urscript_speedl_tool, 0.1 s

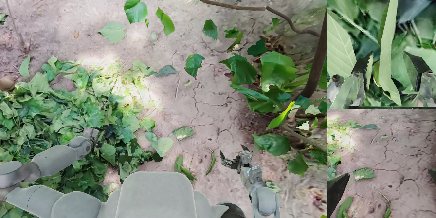R 321 1164 257, -21 57 79, 97 0 26, 101. L -356 1471 351, 7 95 29, 98 0 -21, 40. Camera 1561, 1 93 36, 100 -1 0

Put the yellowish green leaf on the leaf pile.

speedl(in_tool([0.000, 0.000, 0.000, 0.00, 0.00, 0.00]), a=5) # right
rq_move(0) # right
speedl(in_tool([0.000, 0.000, 0.000, 0.00, 0.00, 0.00]), a=5) # left
rq_move(144) # left
